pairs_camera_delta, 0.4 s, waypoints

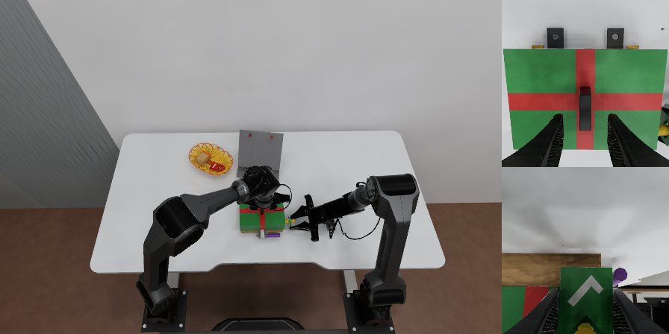R 144 192 1046, -81 35 47, 4 84 -55, 33. L 37 125 993, -1 38 92, 100 -4 3, 32. Camera 1027, 0 -54 -84

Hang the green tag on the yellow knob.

R: position x=+0 y=+0 z=+0 rotation rx=+0.0 ry=-0.1 rz=+0.0 grip=+15 | L: position x=-1 y=+3 z=+14 rotation rx=+0.4 ry=+0.2 rz=+0.3 grip=+1
